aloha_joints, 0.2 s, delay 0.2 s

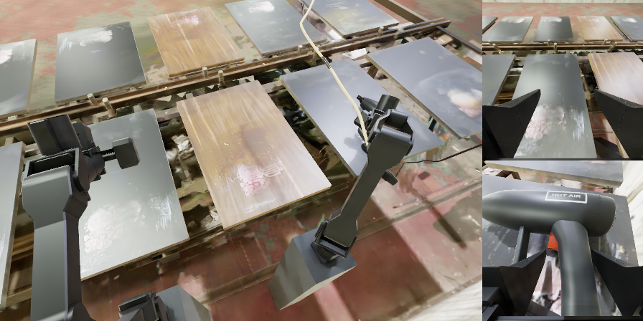R joints -51 123 75 0 15 17, 302 -690 27, 21 -67 -71, -96 -29 -1, 73. L joints -1 69 73 -44 0 1, 347 243 288, 76 -2 -64, -3 -100 0, 86. Camera -105 59 774, 53 -21 -82, -37 -93 0
[-0.014, 1.201, 1.274, -0.775, 0.007, 0.010, 1.00, -0.886, 2.150, 1.315, 0.008, 0.267, 0.291, 0.85]

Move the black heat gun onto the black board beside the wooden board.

[-0.014, 1.201, 1.274, -0.775, 0.007, 0.010, 1.00, -0.881, 2.085, 1.345, -0.100, 0.267, 0.299, 0.85]
